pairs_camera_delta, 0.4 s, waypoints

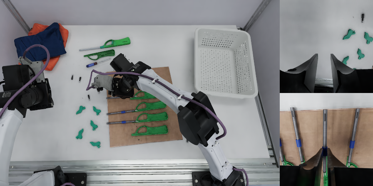R -76 13 884, -47 37 80, -6 -92 39, 9. L -348 40 760, -7 -9 99, 99 -12 6, 21. Camera 870, 1 -39 -92

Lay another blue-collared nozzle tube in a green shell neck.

R: position x=-1 y=+2 z=+7 rotation rx=-0.3 ry=-0.1 rz=-0.3 grip=-9 | L: position x=+0 y=+0 z=+0 grip=-1
